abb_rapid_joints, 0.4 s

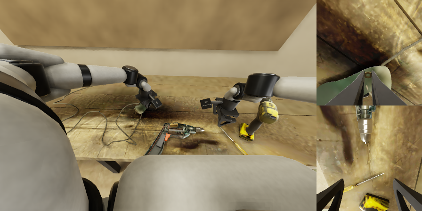R joints -63 81 -72 -137 4 51 -61, 365 -236 132, -1 1 -100, 99 -13 -2, 71. L joints -70 44 -78 -94 -16 -6 -69, 486 122 88, -1 1 -100, -64 77 1, 10. Torso joints 702. Base. Camera 62 61 535, 69 -1 -72, 0 -100 1
T_ROB_R: MoveAbsJ [-63.3,81.2,-72.1,-136.5,4.4,50.9,-60.7], vmax, fine, tool0;
T_ROB_R: g_MoveTo 71.4;
T_ROB_L: MoveAbsJ [-70.5,43.6,-77.7,-94.5,-15.9,-5.9,-69.0], vmax, fine, tool0;
T_ROB_L: g_MoveTo 10.1;
Set_torso [701.6];
Set_base [0.0,0.0,0.0];

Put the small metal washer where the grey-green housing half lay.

T_ROB_R: g_MoveTo 72.3;
T_ROB_L: MoveAbsJ [-72.6,50.0,-74.4,-90.4,-19.0,-30.0,-69.4], vmax, fine, tool0;
T_ROB_L: g_MoveTo 4.4;
